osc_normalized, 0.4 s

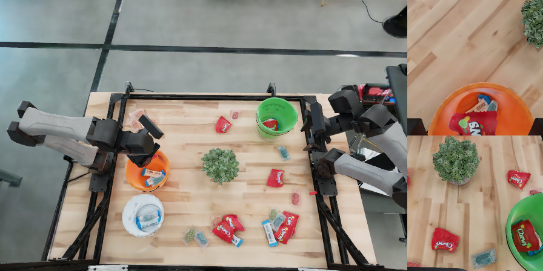R 65 -330 208, 2 67 -74, 100 -2 1, 74. L -8 250 182, 26 -33 -91, -73 -69 5, 38. Camera -305 24 1045, 41 1 -91, 2 -100 -1

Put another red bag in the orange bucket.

[0.000, 0.000, 0.000, 0.000, 0.000, 0.000, -0.99, -0.068, 0.112, -0.277, 0.198, 0.015, -0.064, 0.10]
